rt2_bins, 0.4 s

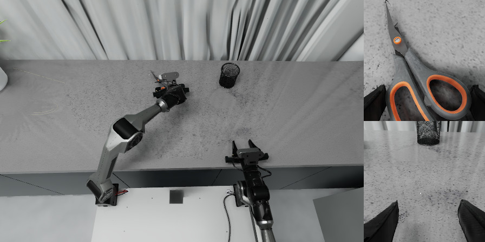R 179 -281 49, 97 7 -24, 8 -100 3, 60. L 477 41 25, 70 23 -67, 25 -97 -8, 85. Camera -153 -30 887, 46 0 -89, 0 -100 0

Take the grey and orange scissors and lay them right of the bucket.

0 128 128 128 128 128 128 102 110 126 148 139 135 71 142
